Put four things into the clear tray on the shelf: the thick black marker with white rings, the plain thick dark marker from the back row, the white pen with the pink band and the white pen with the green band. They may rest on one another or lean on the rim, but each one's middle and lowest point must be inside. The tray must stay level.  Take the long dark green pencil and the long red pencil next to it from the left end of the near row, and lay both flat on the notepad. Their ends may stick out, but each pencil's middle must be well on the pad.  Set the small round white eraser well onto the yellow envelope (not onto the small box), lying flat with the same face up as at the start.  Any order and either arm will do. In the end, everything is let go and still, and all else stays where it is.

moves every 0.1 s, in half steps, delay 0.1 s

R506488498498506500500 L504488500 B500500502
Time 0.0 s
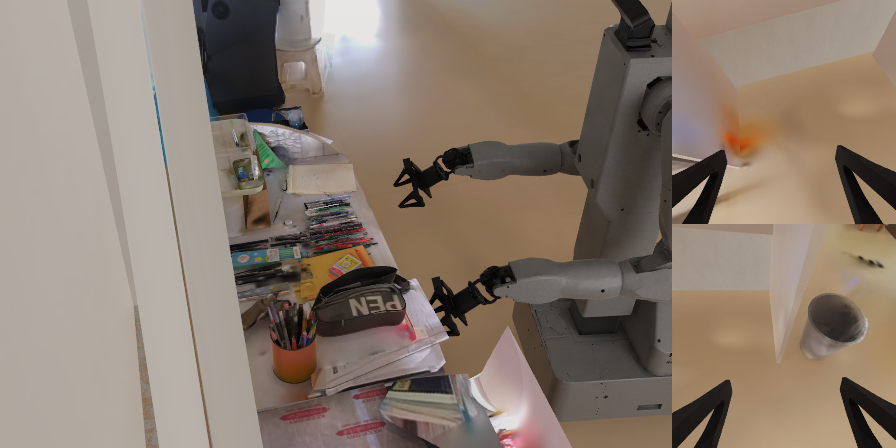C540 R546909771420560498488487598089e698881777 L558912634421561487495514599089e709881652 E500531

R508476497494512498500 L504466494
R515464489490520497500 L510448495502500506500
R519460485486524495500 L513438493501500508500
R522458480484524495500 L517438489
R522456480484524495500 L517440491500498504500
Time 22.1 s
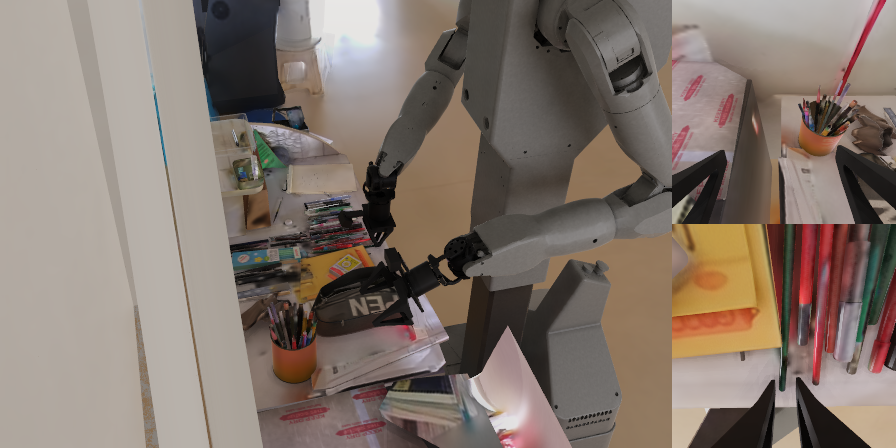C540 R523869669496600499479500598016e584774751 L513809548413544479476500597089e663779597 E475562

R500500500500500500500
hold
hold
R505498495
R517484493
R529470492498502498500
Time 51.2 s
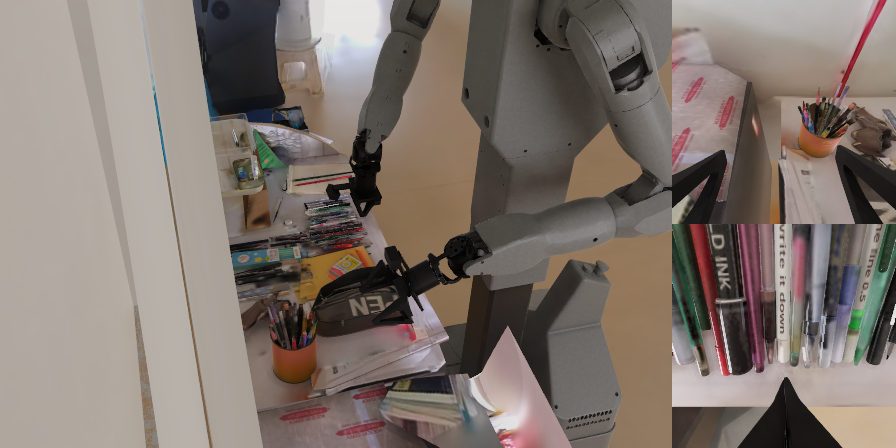C540 R517869696497600499475500597000e558749773 L513808548412543479476500597089e663778597 E475562

hold
R495506497
R491508494
R486506492
R482504493
R482504493
R481504496
R489506496
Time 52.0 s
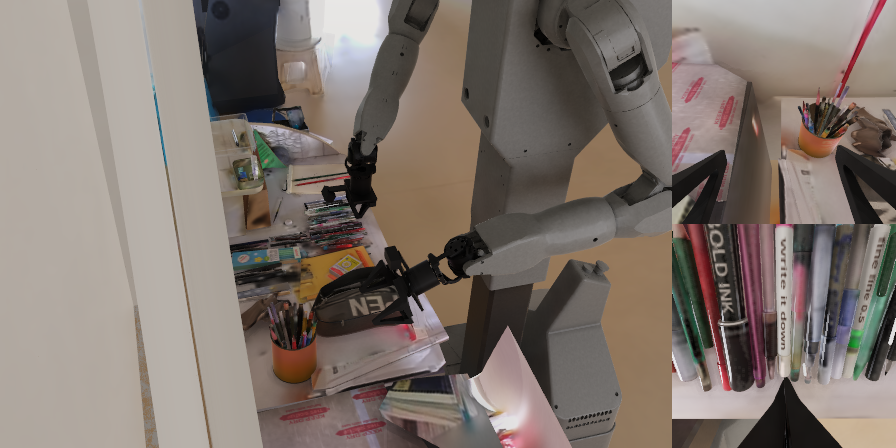C540 R513869695497600500475500597000e557750772 L513808548412543479476500597089e663778597 E475562

R495508497
R500508500500502500516
R502506500500502500516
R502504500500500500511
R504504499
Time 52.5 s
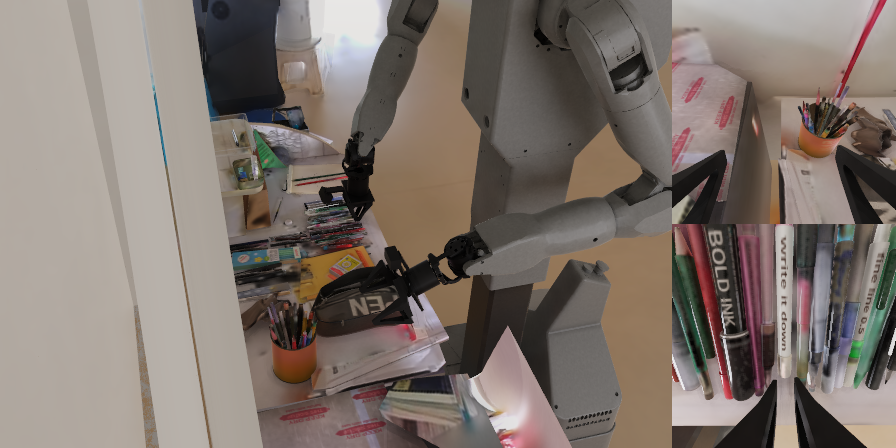C540 R512870695497600499475500597014e556750771 L513808548412543479476500597089e663778597 E475562

R504504499
R502504500
R500498498
R496494499
R490496500
R485498497
R479498496
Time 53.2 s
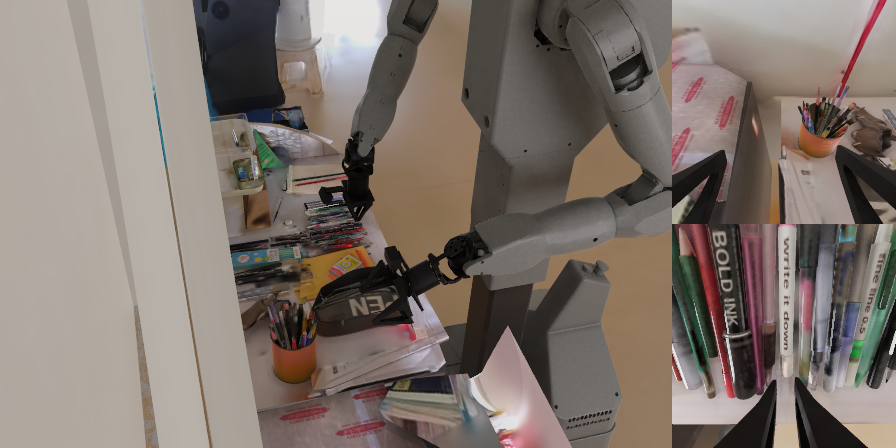C540 R512869694497600499475500597014e556750770 L513808548412543479476500597089e663778597 E475562

R479500496
R485500495
R491504496
R493508497
R496506499
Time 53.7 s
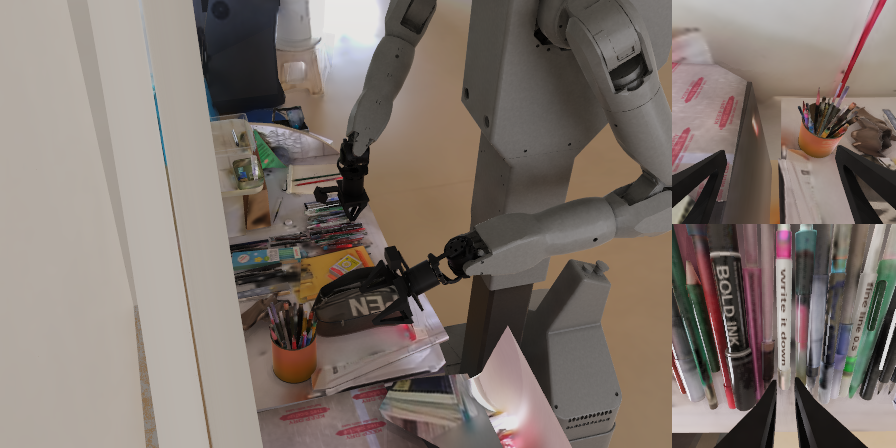C540 R508869694497600499476500597014e554751769 L513808548412543479476500597089e663778597 E475562

R498504498e490498500
hold
R492498500
R494500501
R494500501
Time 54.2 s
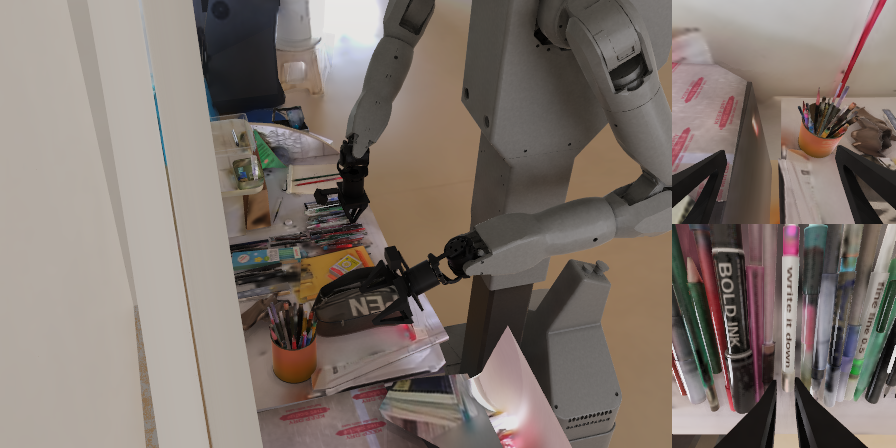C540 R509870693497600499475500597014e553751769 L513808548412543479476500597089e663778597 E475562

hold
hold
hold
hold
hold
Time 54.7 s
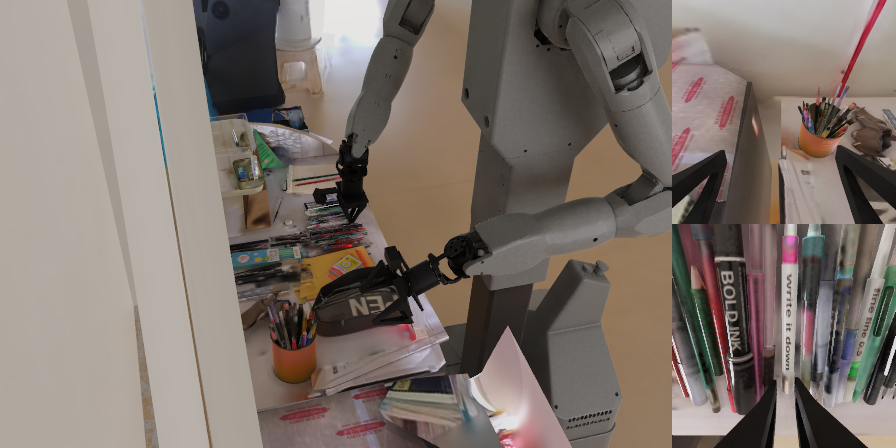C540 R508870693497600499475500597014e553751769 L513808548412543479476500597089e663778597 E475562

hold
R498504498
R498506498
R498506500500500500495
R498504500500500500495
R500502500500500500495
R500502500500500500495
R500504500500500500495
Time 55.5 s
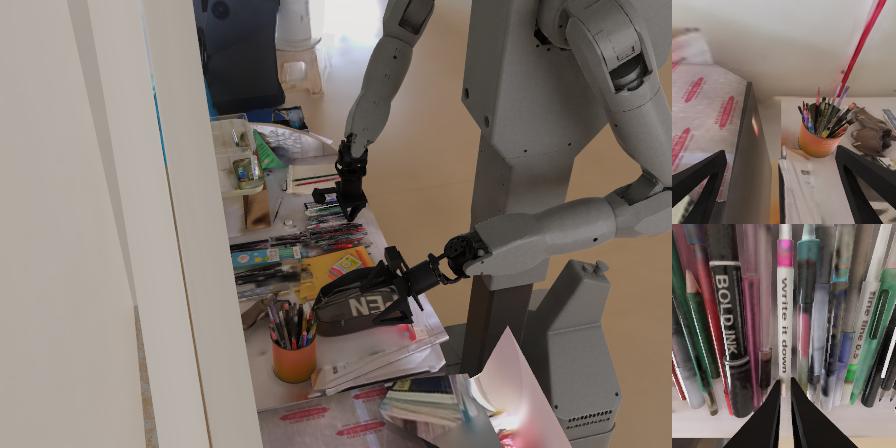C540 R507870693497600499475500597007e553751769 L513808548412543479476500597089e663778597 E475562

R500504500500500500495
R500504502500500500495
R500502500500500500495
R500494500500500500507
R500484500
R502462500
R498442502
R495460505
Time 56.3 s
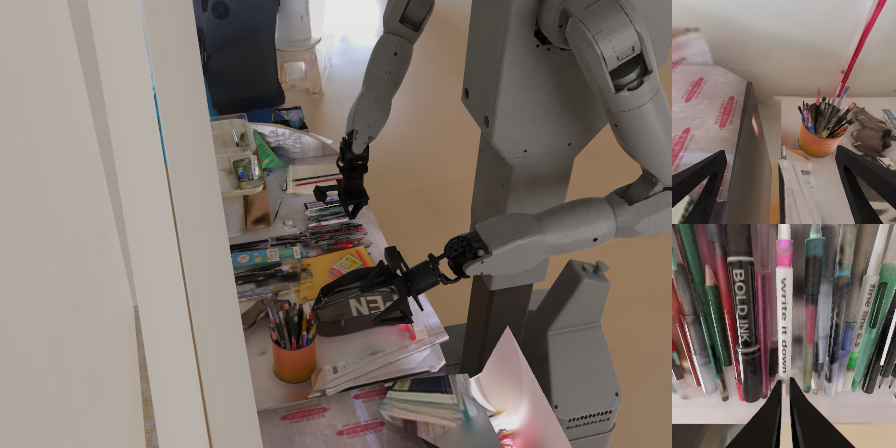C540 R508865692497600499476501597006e553749770 L513808548412543479476500597089e663778597 E475562

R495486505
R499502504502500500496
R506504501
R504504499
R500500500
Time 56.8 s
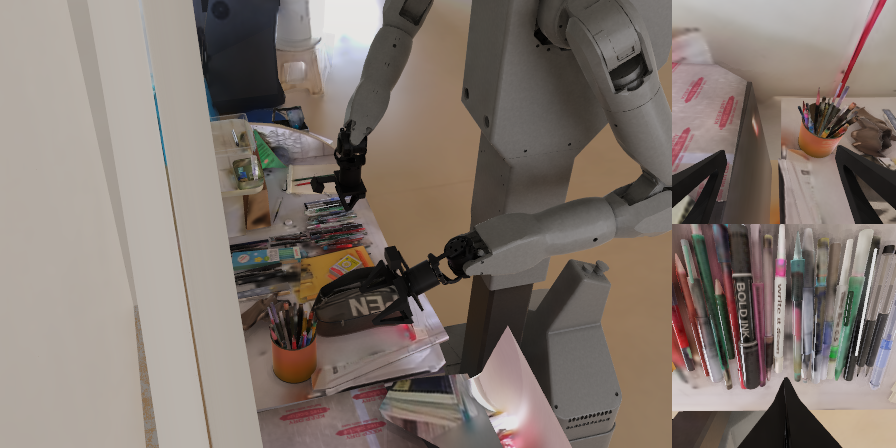C540 R506861693496600499476500597000e553747772 L513808548412543479476500597089e663778597 E475562

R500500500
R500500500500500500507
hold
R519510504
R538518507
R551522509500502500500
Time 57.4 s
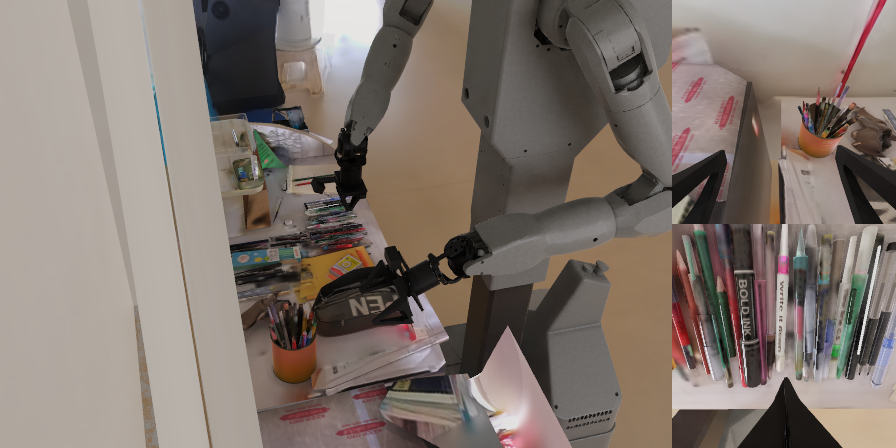C540 R507861693496600499476500597000e553747773 L513808548412543479476500597089e663778597 E475562

R554526514
R541520512
R524512510
R507512503500502502500
R494516499
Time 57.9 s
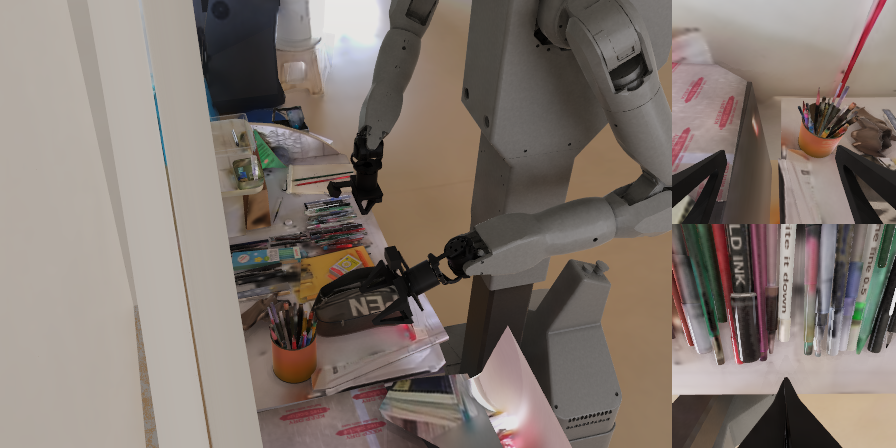C540 R518865695497600499476500597000e557747774 L513808548412543479476500597089e663778597 E475562

R493516497
R491512496
R487508494
R485506495
R483506497
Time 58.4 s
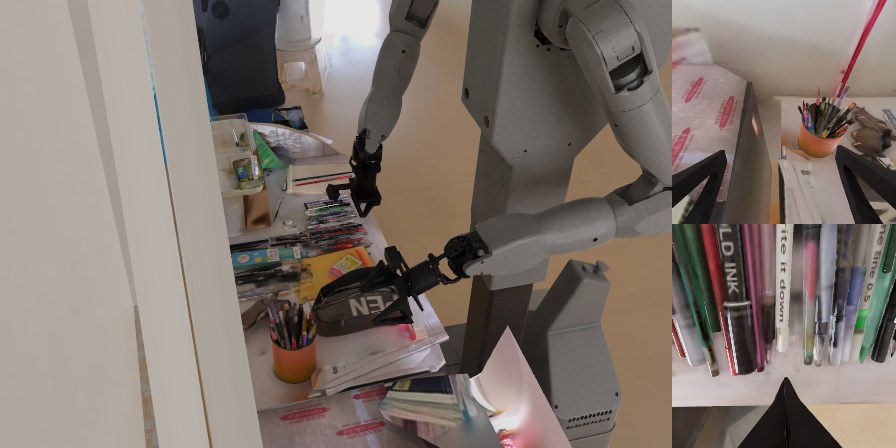C540 R516868695497600499477500597000e557749773 L513808548412543479476500597089e663778597 E475562

R487502496
R491502498
R494502499
R496502501
R496500499
R496500499
R496500499
hold
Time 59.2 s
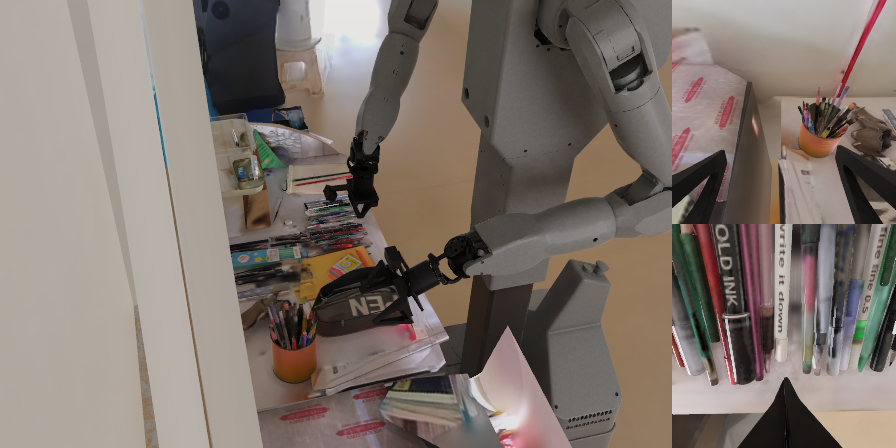C540 R515868694496600499477500597000e556749772 L513808548412543479476500597089e663778597 E475562

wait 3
R498506498500502500490
R493510497
R491512498
R493510495
R495506497500500500516
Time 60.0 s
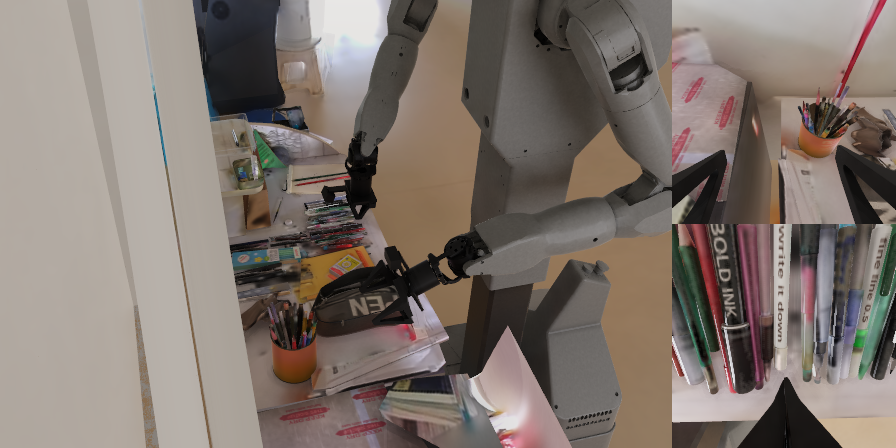C540 R513869694496600500478499598000e556750771 L513808548412543479476500597089e663778597 E475562

R498504498500500500516
R500504500500500500513
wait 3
R496500499
R491500498
R485500497
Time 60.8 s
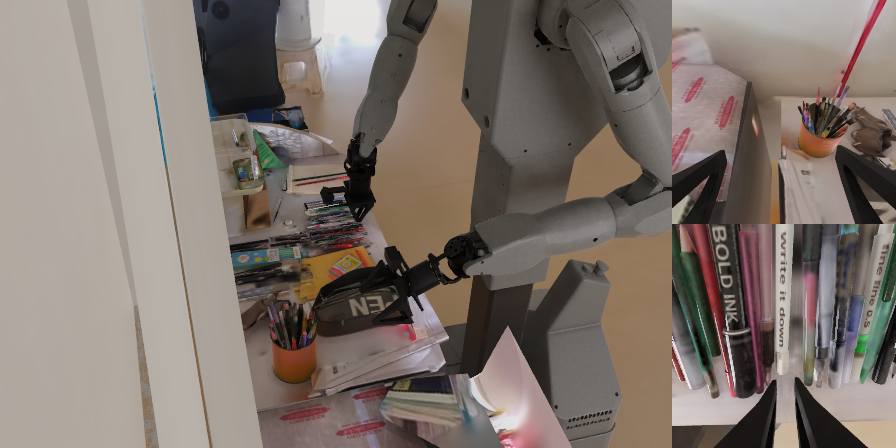C540 R513870694496600500478500597014e555750770 L513808548412543479476500597089e663778597 E475562

R479500496
R480500500
R482502501
R487502505
R488504502
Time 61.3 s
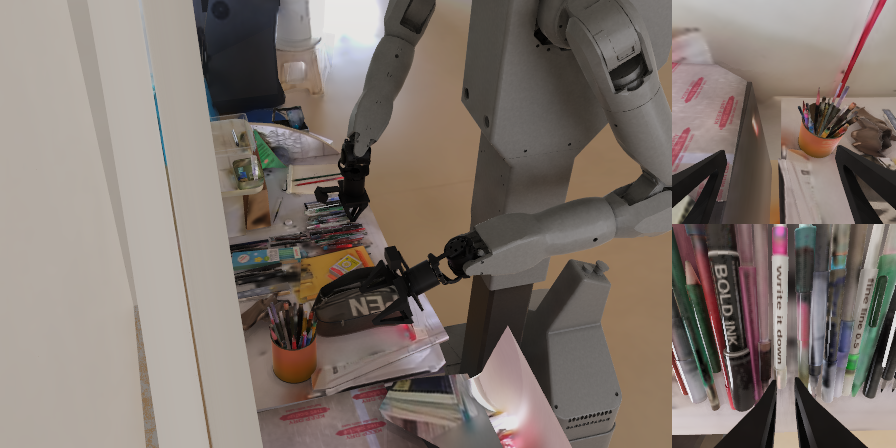C540 R508869694496600500478499597014e554750769 L513808548412543479476500597089e663778597 E475562

R487504498
R492506500e487498496
R496506499e487498496
R494504499
R494502501
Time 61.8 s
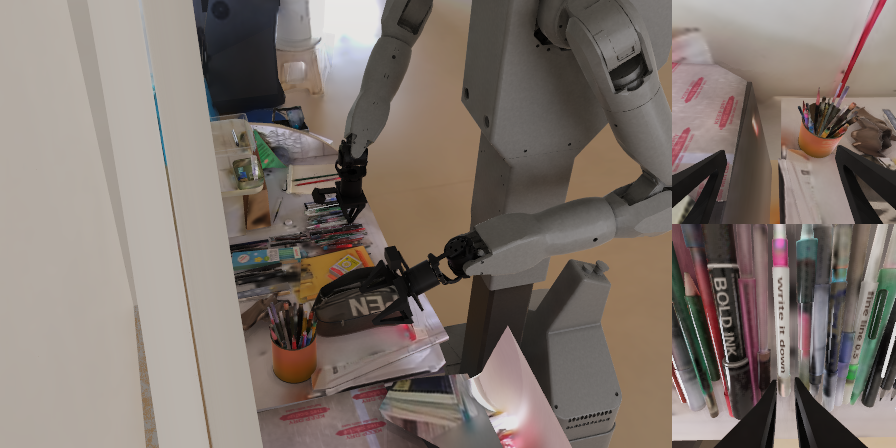C540 R507870694496600500477499597014e552750769 L513808548412543479476500597089e663778597 E475562

R496502501
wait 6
R502504500500496500500
R502504498
R500502498500496500495
R500502500500498500495
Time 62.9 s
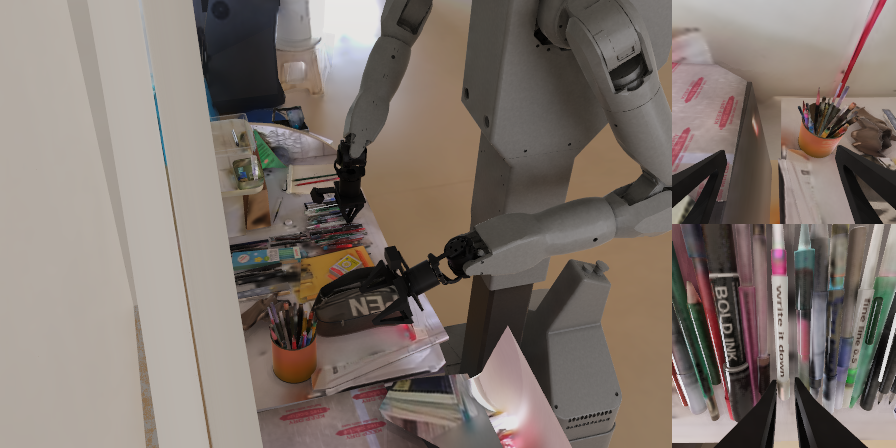C540 R506870693496600499477500597014e551750768 L513808548412543479476500597089e663778597 E475562

R504504499500498498495
R504504499500498498495
R502502502500498500495
R502502502500498500495
R502504502500500500495
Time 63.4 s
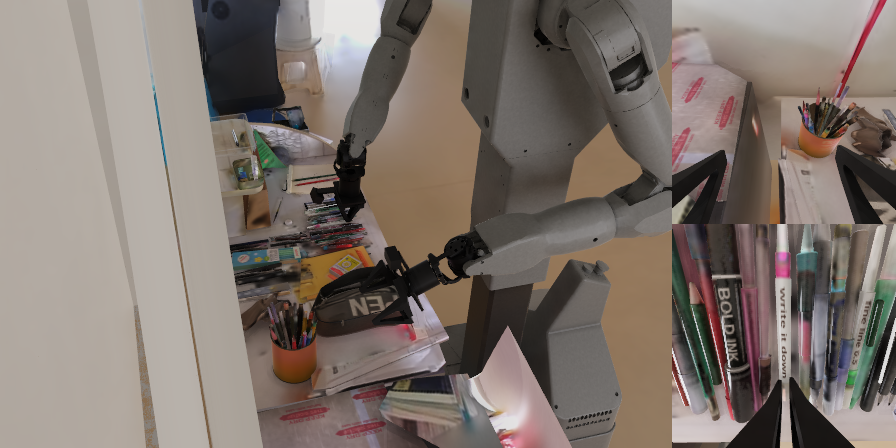C540 R506870693496600499476500597006e551750768 L513808548412543479476500597089e663778597 E475562

R502504500500500500495
R502504500500500500507
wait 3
R502496500
R502488500
R500462500
R496440503
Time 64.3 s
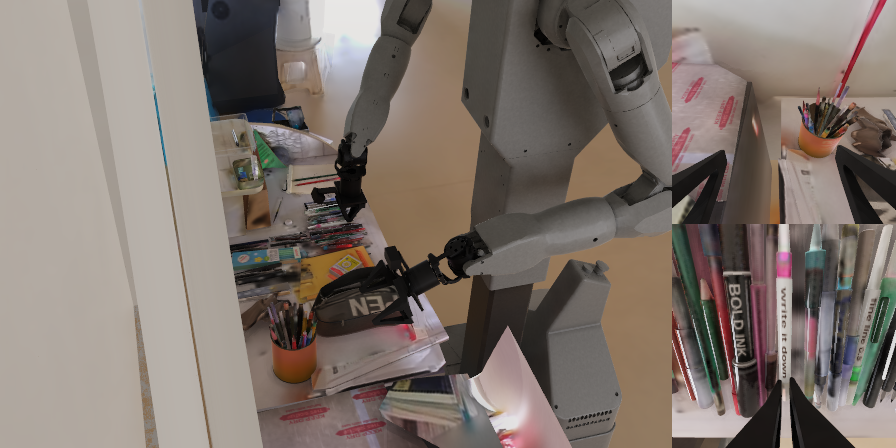C540 R507868692496600499475500597006e551749769 L513808548412543479476500597089e663778597 E475562

R495458505
R487482505
R491500506
hold
hold
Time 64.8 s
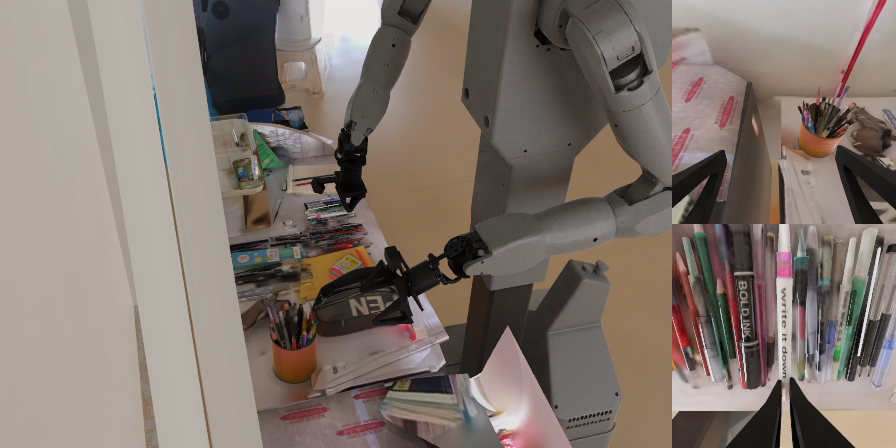C540 R507861693496600499476500597006e551745773 L513808548412543479476500597089e663778597 E475562

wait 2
R488478512
R481456528499500504500
R468428547498500509500
R456412566498500513500
R452404570500500512500
R456404568498500511500
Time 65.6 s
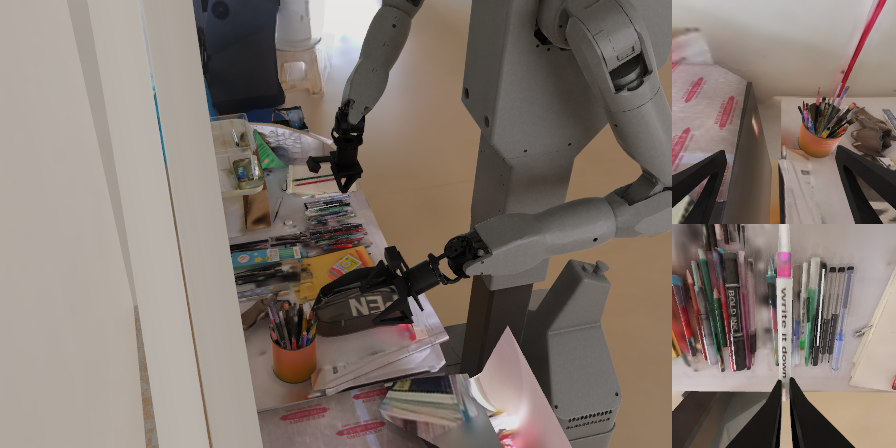C540 R502847701491600497475500597006e552735781 L513808548412543479476500597089e663778597 E475562

R458406565498500511500
R456406568498502511500
R444414568498502513500
R433422566498500513500
R434444558501500506500
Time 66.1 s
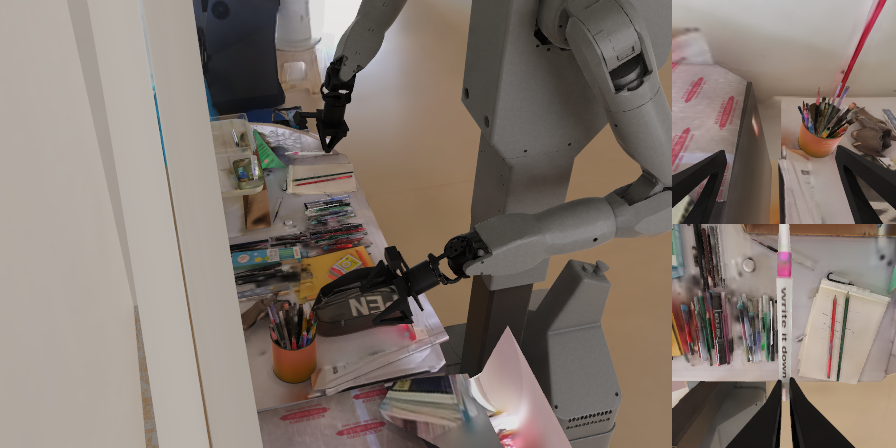C540 R490825716482598495475501597006e555717793 L513808548412543479476500597089e663778597 E475562

R434462547
R436472537
R459482522
R455490521500502498500
R443496523
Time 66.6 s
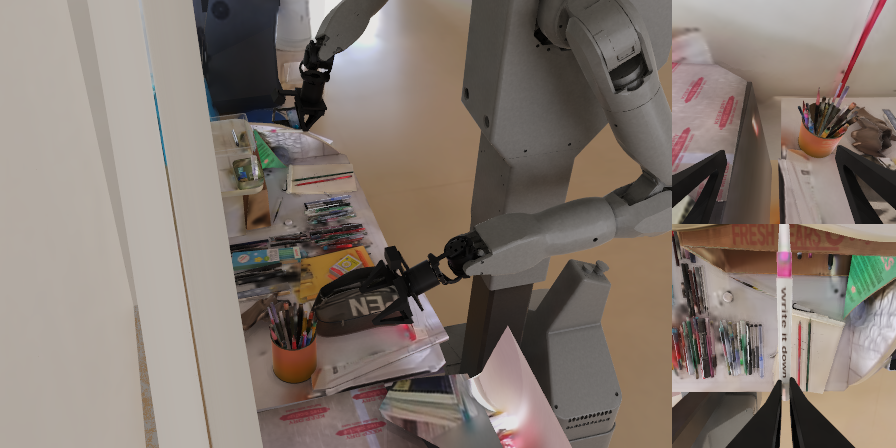C540 R476816726481598495475500597006e554711794 L513808548412543479476500597089e663778597 E475562

R425494533502502498500
R448492514
R449494510
R443500513500500498500
R427504524
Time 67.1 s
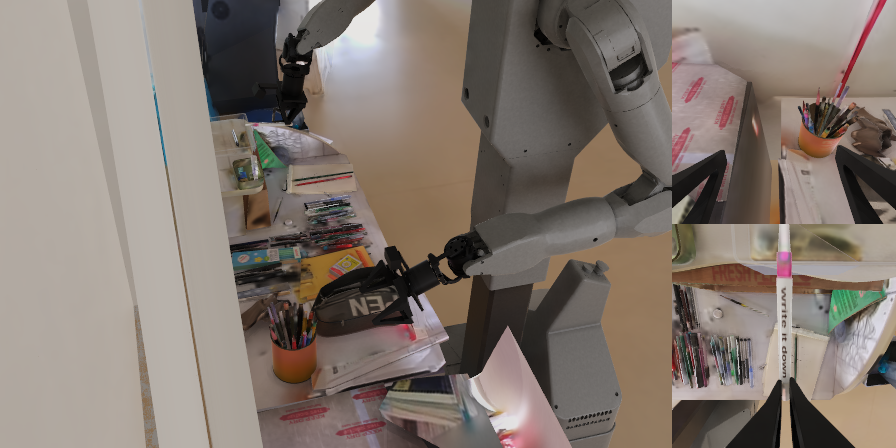C540 R463815732484599496476500597006e550713792 L513808548412543479476500597089e663778597 E475562

R447500512
R447496510500500498500
R444500515
R424500527e455508470
R449498512500502500500e464496481
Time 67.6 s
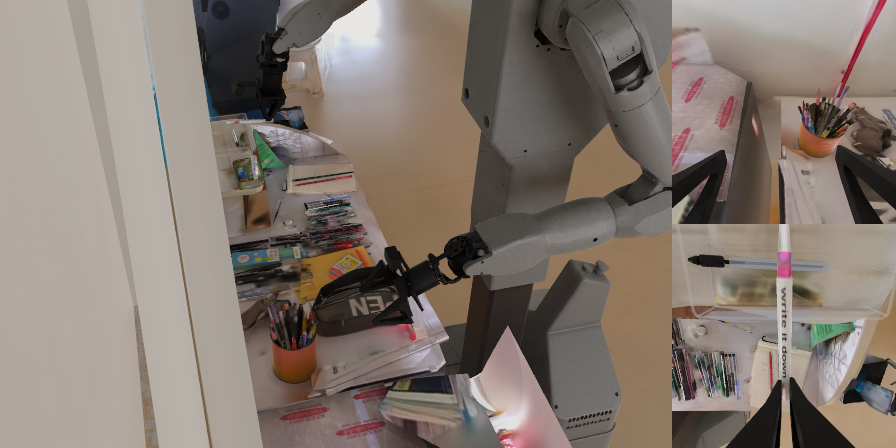C540 R449816738486599497476499597006e544718786 L513808548412543479476500597089e663778597 E475562

R441492513e457490476
R423486515498500500500
R410484521500500500500
R431482513e448476471
R426486516e440474463
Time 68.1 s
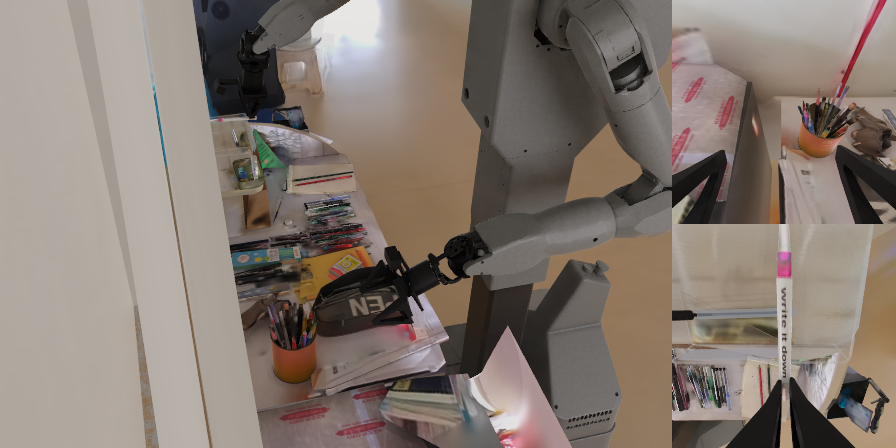C540 R438817742488599497476500597006e534715781 L513808548412543479476500597089e663778597 E475562

R416490520500500500500e434480454
R415488523e438484451
R425496512e448500453
R441506501501502504500
R475514495
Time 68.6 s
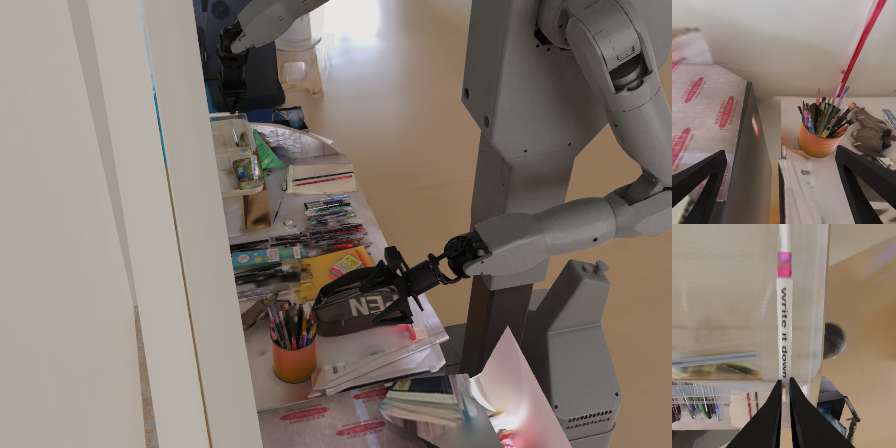C540 R423816748489599498477499597006e523712773 L513808548412543479476500597089e663778597 E475562

R499530496
R504534497
R501534506
R503524504
R504518499
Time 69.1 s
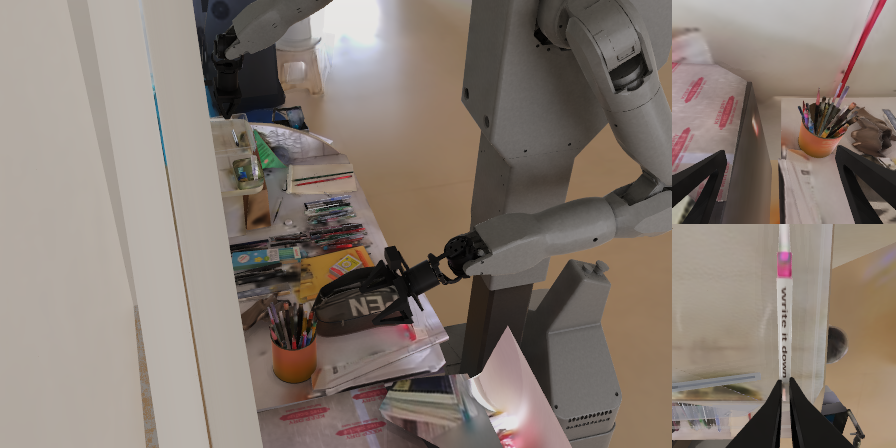C540 R421821747489599498477500597006e520715768 L513808548412543479476500597089e663778597 E475562

R501518496
R501522496
R502524500
R504526499
R504520499
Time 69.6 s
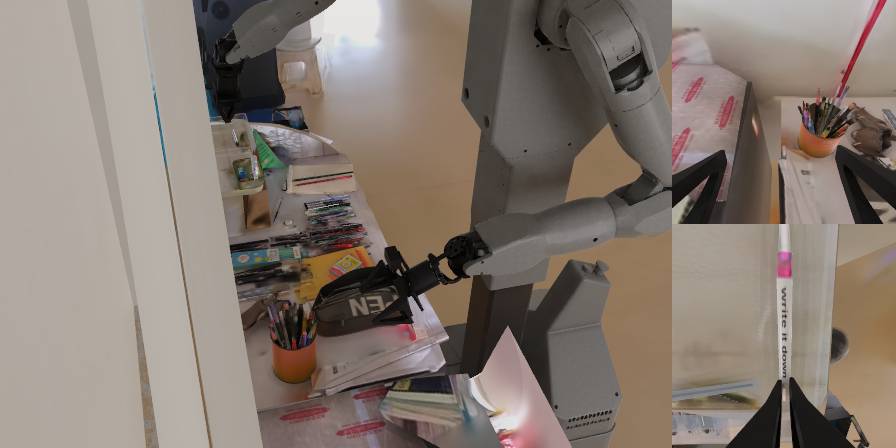C540 R421824747489599498477500597006e520716767 L513808548412543479476500597089e663778597 E475562

R504512499500498500514e506516497
R502508498500498500509e506514499
R506510499500500498505
R509512502
R506508501
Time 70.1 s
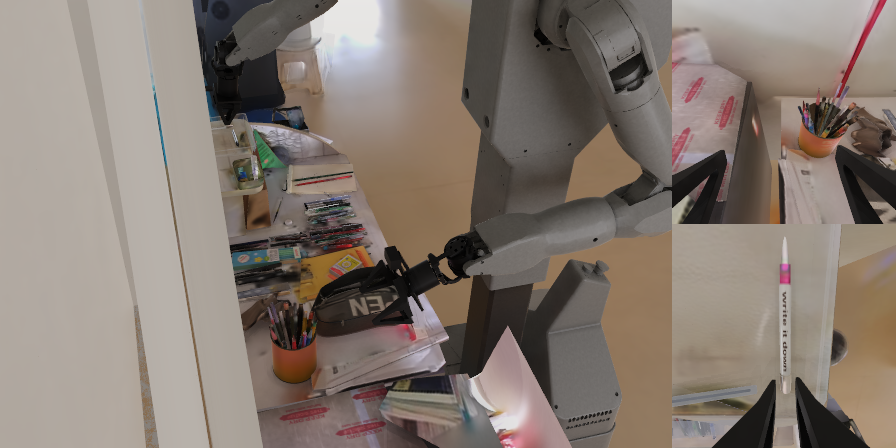C540 R421825747489599498476499597016e520718766 L513808548412543479476500597089e663778597 E475562

R502504500
hold
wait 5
R500476500498500502500
R500448500499500504500
R527440495497500507495
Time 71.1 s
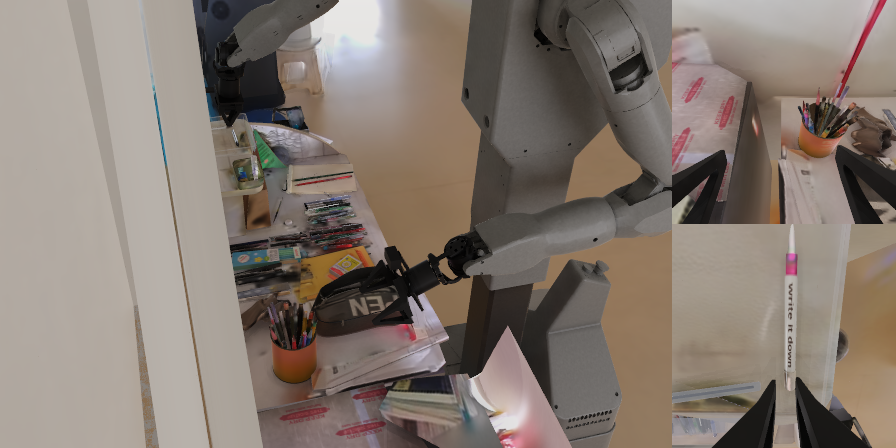C540 R423824745490599498475500597016e521717768 L513808548412543479476500597089e663778597 E475562

R553442500500500508495
R573468496499500504495
R577494497498500502495
R581512497500500502495
R554512494
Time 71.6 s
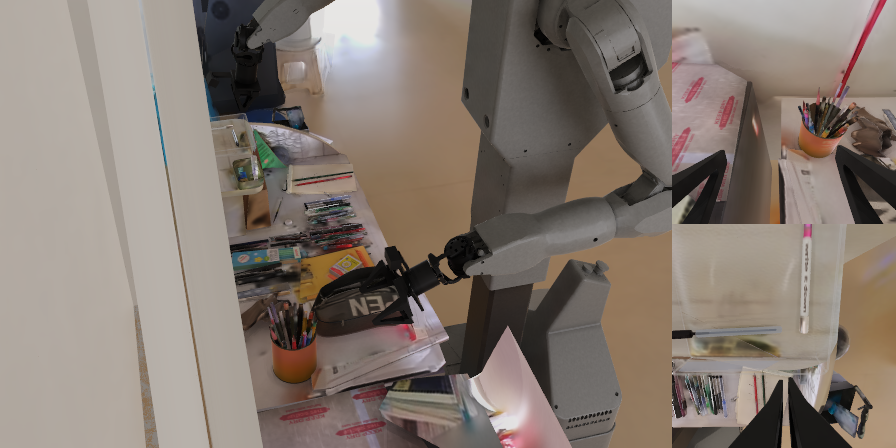C540 R435814744485599497476499597002e532710782 L513808548412543478476500597089e663778597 E475562

R548508493
R555506491
R574504482498498502500
R549506499
R547512499
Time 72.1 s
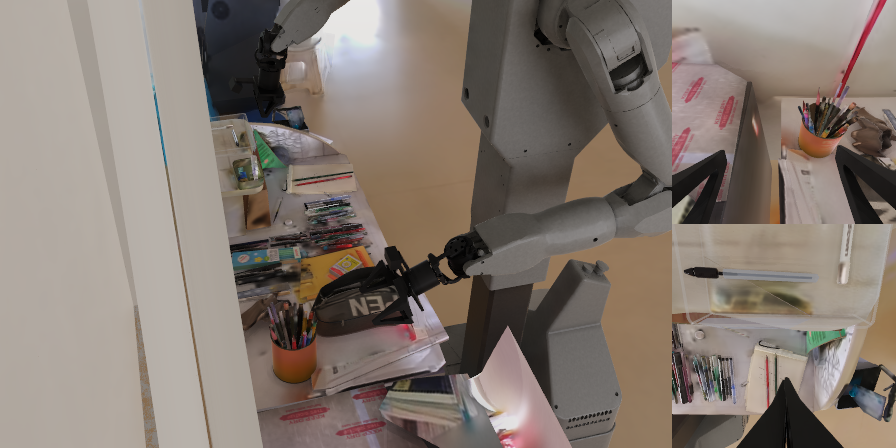C540 R450815739484599496474500597000e540708788 L513808548412543479476500597089e663778597 E475562

R553518492
R571522476
R549518489
R546524493
R549530491
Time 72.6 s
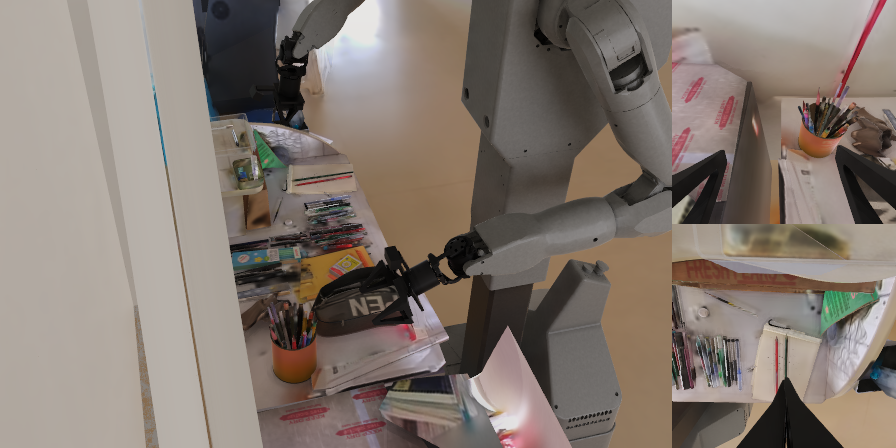C540 R463819736484599496474500597000e545706791 L513808548412543479476500597089e663778597 E475562

R563536478500500498500
R546528485
R540532488
R541536482500500498500
R554546473
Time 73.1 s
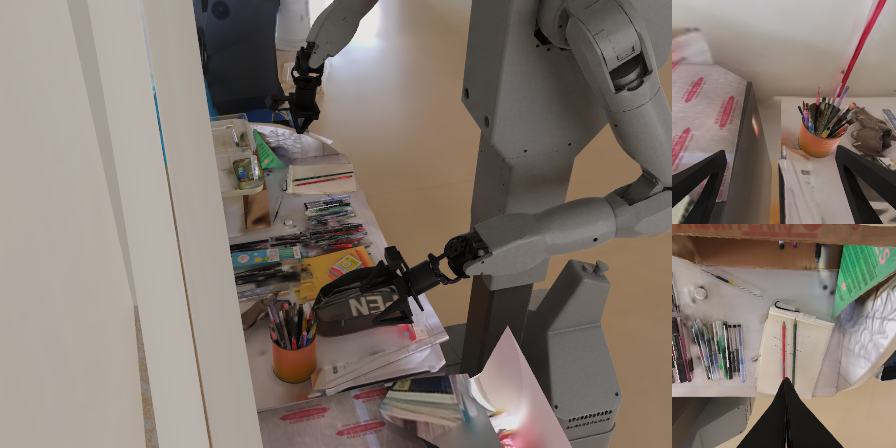C540 R473826734485599497474499597000e548708792 L513808548412543479476500597089e663778597 E475562

R539534482e510526498
R541536482501500496500e509528496
R549544480
R563554478503500495500
R549538478
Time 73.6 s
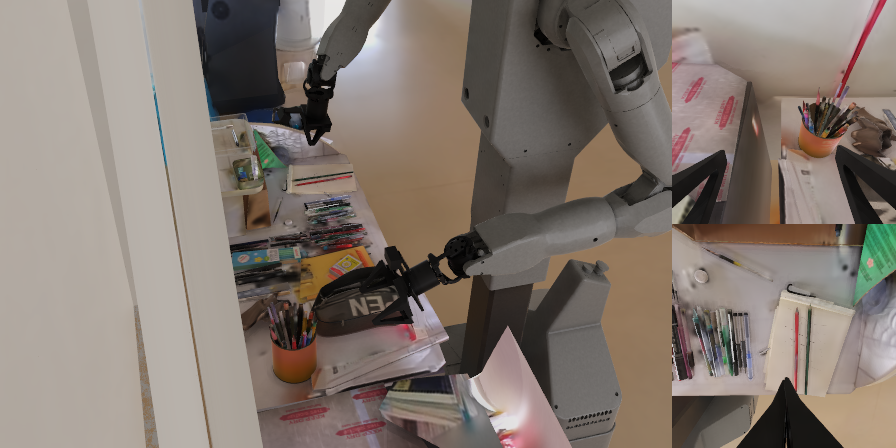C540 R483834729487599497475499597000e549712792 L513808548412543479476500597089e663778597 E475562

R539534480499498496500
R539536478
R550546474500500498500
R541536482
R544536477e509532492
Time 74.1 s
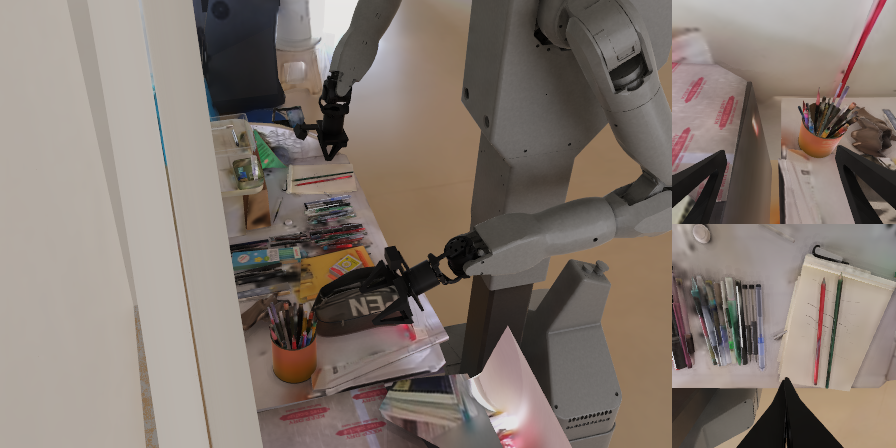C540 R495843724490599497474500597000e549716790 L513808548412543479476500597089e663778597 E475562

R543538478502500498500e513536491
R556550475
R555544481
R552540482501500494500
R541538478
